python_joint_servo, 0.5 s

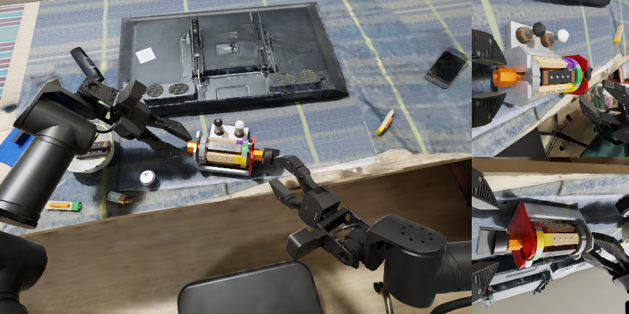R joints -30 -73 78 -155 5 55 -17, 387 -111 71, 82 40 -40, 50 -17 85, 71. L joints -73 37 -76 -58 33 -5 -86, 498 115 70, -26 -69 -68, -94 34 1, 37. Camera 184 30 691, 38 -7 -92, -17 -98 0
right.servo_j([-0.523, -1.278, 1.360, -2.707, 0.085, 0.957, -0.289])
right.gripper.move(0.071)
left.servo_j([-1.273, 0.653, -1.327, -1.008, 0.574, -0.086, -1.499])
left.gripper.move(0.037)

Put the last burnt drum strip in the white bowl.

right.servo_j([-0.638, -1.363, 0.911, -2.537, -0.690, 0.640, 0.086])
right.gripper.move(0.101)
left.servo_j([-1.418, 0.735, -1.349, -1.284, 0.532, 0.188, -1.461])
left.gripper.move(0.029)
